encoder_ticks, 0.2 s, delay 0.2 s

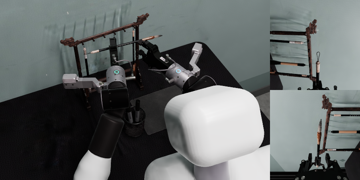R joints 18 9 -20 -122 104 -7 -43, 538 -63 385, 93 36 0, 1 0 -100, 36. L joints -36 10 31 -111 -102 -27 56, 578 25 384, 95 -27 -15, 16 0 99, 7. Camera -249 264 1179, 60 -23 -76, -36 -93 -1
2249,2152,1815,657,3236,1969,1556,36,1642,2167,2406,782,886,1746,2690,7

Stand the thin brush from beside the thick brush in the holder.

2297,2131,1811,730,3238,1977,1574,36,1642,2168,2406,782,885,1746,2690,0
